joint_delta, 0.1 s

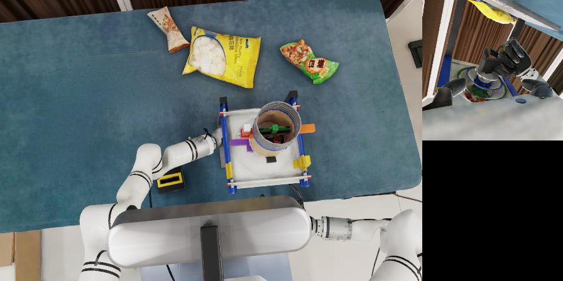R joints 26 -88 -20 -52 -135 92 -118, 265 -200 111, 96 28 9, -23 90 -37, 77, tips -2 84 134, -11 151 147, -18 69 92, -34 75 80, -50 77 69. L joints -88 -116 13 -24 104 44 -136, 381 -165 127, -60 -79 12, 71 -59 -38, 31, tips -1 97 120, 17 125 146, 21 69 88, 37 74 78, 53 78 69. Camera 199 -6 1119, 22 -3 -97, -11 -99 0

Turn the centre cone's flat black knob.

R500500500499500499500507t500500500i500500500 L500497503508502502493524t501496505i500509501m500500500
